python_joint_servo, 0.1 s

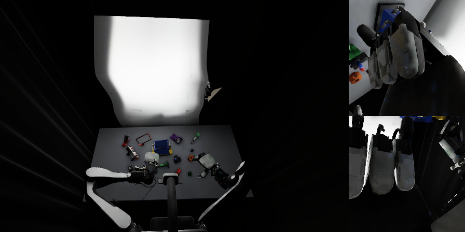R joints -85 -50 55 10 79 -43, 355 -201 102, -4 76 -65, -92 -28 -27, 95, tips 25 138 74, 29 14 84, 25 75 10, 40 75 -2, 55 74 -17. L joints 29 -72 38 -98 -71 149, 367 101 81, -3 -47 -88, 100 6 -7, 47, tips 33 -109 71, 34 -36 75, 16 -73 11, 30 -72 -4, 44 -72 -18. Camera -43 -9 1192, 62 -3 -79, -2 -100 3
right.servo_j([-1.485, -0.874, 0.959, 0.180, 1.386, -0.750])
right.gripper.move(0.095)
right.move_thumb(0.025, 0.138, 0.074)
right.move_index(0.029, 0.014, 0.084)
right.move_middle(0.025, 0.075, 0.010)
right.move_ring(0.040, 0.075, -0.002)
right.move_little(0.055, 0.074, -0.017)
left.servo_j([0.509, -1.251, 0.670, -1.714, -1.242, 2.596])
left.gripper.move(0.047)
left.move_thumb(0.033, -0.109, 0.071)
left.move_index(0.034, -0.036, 0.075)
left.move_middle(0.016, -0.073, 0.011)
left.move_ring(0.030, -0.072, -0.004)
left.move_little(0.044, -0.072, -0.018)

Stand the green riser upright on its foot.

left.servo_j([0.505, -1.321, 0.707, -1.745, -1.298, 2.619])
left.gripper.move(0.044)
left.move_index(0.034, -0.035, 0.075)
